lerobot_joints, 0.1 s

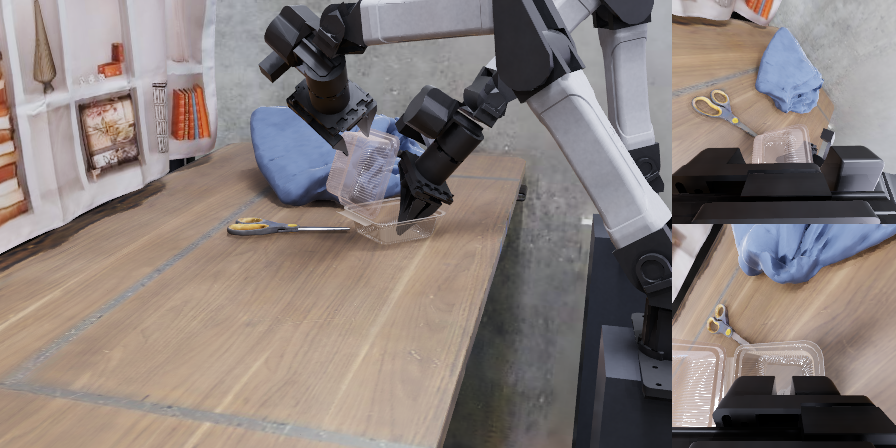R joints 26 101 53 -8 21 73, 375 -96 16, 63 -10 -77, -65 -61 -45, 0. L joints -19 127 120 -48 46 -1, 438 -27 171, 15 -81 -57, -60 -53 60, 40. Camera 139 1160 419, 26 -92 -30, -96 -27 -1
{"right_j1.pos": 25.7, "right_j2.pos": 100.8, "right_j3.pos": 52.7, "right_j4.pos": -8.1, "right_j5.pos": 21.4, "right_j6.pos": 73.0, "right_grip.pos": 0, "left_j1.pos": -18.7, "left_j2.pos": 127.0, "left_j3.pos": 120.1, "left_j4.pos": -48.0, "left_j5.pos": 45.9, "left_j6.pos": -0.9, "left_grip.pos": 55}

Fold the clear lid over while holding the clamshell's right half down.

{"right_j1.pos": 25.8, "right_j2.pos": 101.3, "right_j3.pos": 52.1, "right_j4.pos": -9.5, "right_j5.pos": 21.5, "right_j6.pos": 73.0, "right_grip.pos": 0, "left_j1.pos": -18.6, "left_j2.pos": 127.6, "left_j3.pos": 120.0, "left_j4.pos": -47.7, "left_j5.pos": 45.3, "left_j6.pos": -1.1, "left_grip.pos": 54}
